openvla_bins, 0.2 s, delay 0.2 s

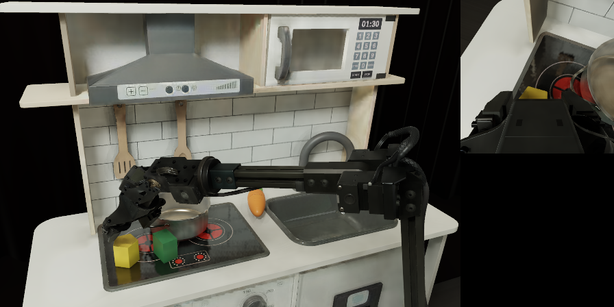R -163 116 615, -45 55 71, 73 -24 64, 50. Camera 418, 2 -92 -38

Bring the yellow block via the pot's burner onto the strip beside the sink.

126 135 131 128 128 127 254
